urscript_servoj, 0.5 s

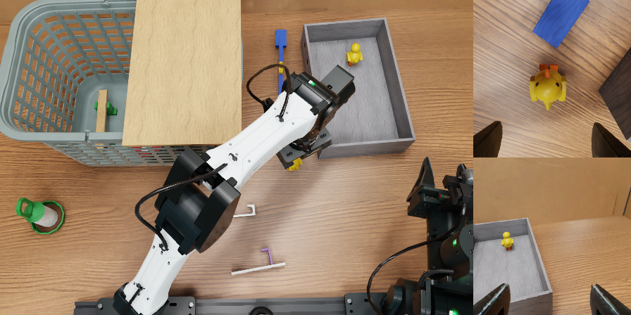R joints -12 9 13 -13 0 0, 234 -302 225, 96 -22 -16, -22 -97 0, 54. L joints -45 131 116 -74 0 -73, 318 -69 95, 1 -1 -100, 49 -87 1, 60. Camera 21 35 895, 34 3 -94, -2 -100 -4
servoj([-0.2051, 0.1627, 0.2294, -0.2218, 0.0085, 0.0050]) # right
rq_move(108) # right
servoj([-0.7855, 2.2890, 2.0232, -1.2898, -0.0046, -1.2725]) # left
rq_move(93) # left

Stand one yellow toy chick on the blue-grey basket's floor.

rq_move(106) # right
servoj([-0.7848, 2.2956, 2.0187, -1.2898, 0.0004, -1.2749]) # left
